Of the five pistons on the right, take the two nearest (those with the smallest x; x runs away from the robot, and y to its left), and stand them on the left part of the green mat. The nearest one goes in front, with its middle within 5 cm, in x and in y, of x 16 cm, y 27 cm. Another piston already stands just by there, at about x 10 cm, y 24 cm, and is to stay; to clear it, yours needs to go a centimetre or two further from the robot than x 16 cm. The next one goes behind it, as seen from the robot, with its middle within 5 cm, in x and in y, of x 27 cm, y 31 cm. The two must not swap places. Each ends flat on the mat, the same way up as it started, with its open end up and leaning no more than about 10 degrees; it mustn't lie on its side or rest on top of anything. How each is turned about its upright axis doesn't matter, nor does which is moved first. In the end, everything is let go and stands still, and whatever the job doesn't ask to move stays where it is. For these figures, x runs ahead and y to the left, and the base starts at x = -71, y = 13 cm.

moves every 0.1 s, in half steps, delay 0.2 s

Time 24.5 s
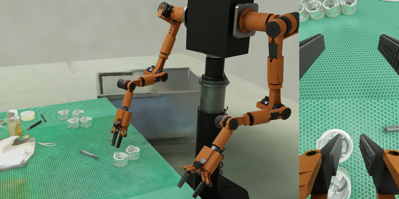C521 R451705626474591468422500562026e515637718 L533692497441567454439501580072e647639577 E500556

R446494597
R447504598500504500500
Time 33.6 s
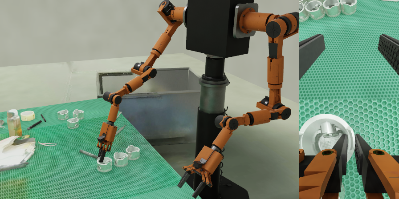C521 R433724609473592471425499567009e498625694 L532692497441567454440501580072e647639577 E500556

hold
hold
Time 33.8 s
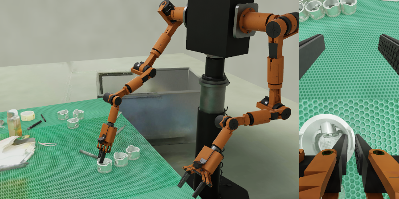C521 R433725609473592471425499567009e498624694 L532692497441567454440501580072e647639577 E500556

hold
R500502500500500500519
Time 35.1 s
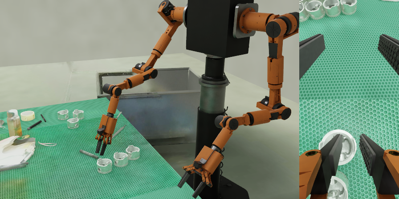C521 R434706607473591469425500566026e500627697 L532692497441567454440501580072e647639577 E500556

R520448523500500500534
R517460521500500500516
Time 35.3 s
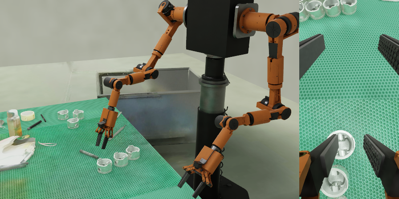C521 R436699609473591469425500566056e502628699 L532692497441567454440501580072e647639577 E500556

R509480512500500500506
R502498504
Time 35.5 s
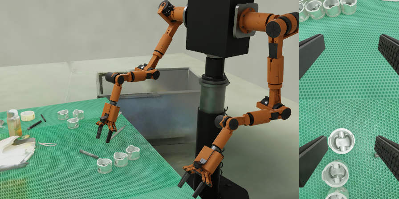C521 R438694612473591469425500566070e503629701 L532692497441567454440501580072e647639577 E500556

hold
hold
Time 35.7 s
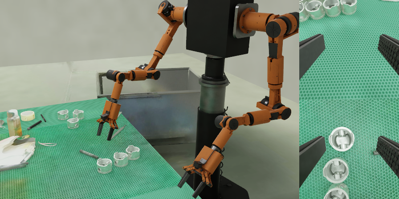C521 R438693612473591469425500566071e504630701 L532692497441567454440501580072e647639577 E500556

hold
hold
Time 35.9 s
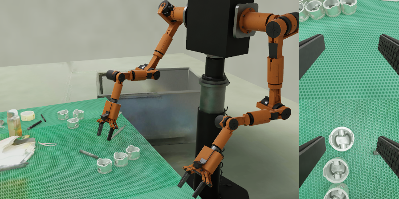C521 R438693612473591469425500566071e504630701 L532692497441567454440501580072e647639577 E500556

hold
hold
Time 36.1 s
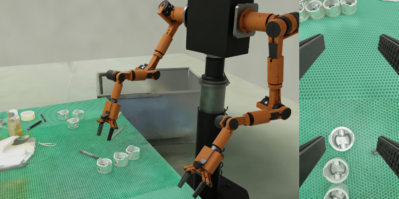C521 R438693612473591469425500566071e504630702 L532692497441567454440501580072e647639577 E500556

hold
hold
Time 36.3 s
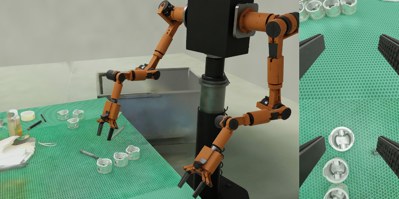C521 R438693612473591469425500566071e504630702 L532692497441567454440501580072e647639577 E500556

hold
hold
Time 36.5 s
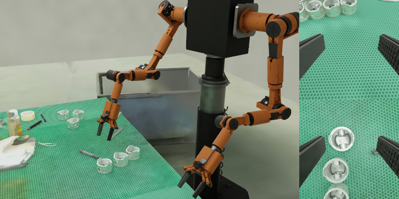C521 R438693612473591469425500566071e504630702 L532692497441567454440501580072e647639577 E500556

hold
hold
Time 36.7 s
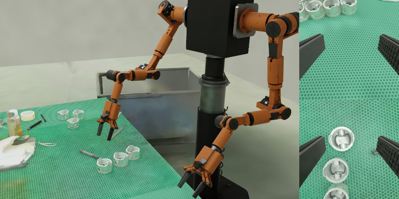C521 R438693612473591469425500566071e504630702 L532692497441567454440501580072e647639577 E500556

hold
hold
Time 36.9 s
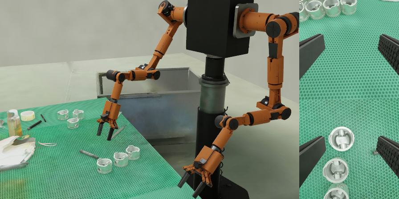C521 R438693612473591469425500566071e504630702 L532692497441567454440501580072e647639577 E500556

done
